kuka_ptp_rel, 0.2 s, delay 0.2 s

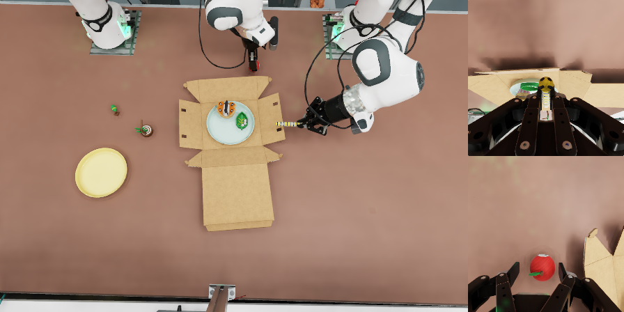R joints 46 38 31 -113 -33 151 10, 135 99 37, 0 15 -99, 100 -4 -1, 73. L joints -8 9 -12 -138 -64 143 -56, 449 251 122, -1 -60 -80, 100 -1 -1, 13. Camera 838 29 927, -32 -1 -95, -2 100 0

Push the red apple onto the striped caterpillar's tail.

R: PTP_REL {A1 -0.06, A2 -0.04, A3 0.09, A4 0.01, A5 0.27, A6 -0.15, A7 -0.13}
R: GRIP(72.0)
L: GRIP(0.0)
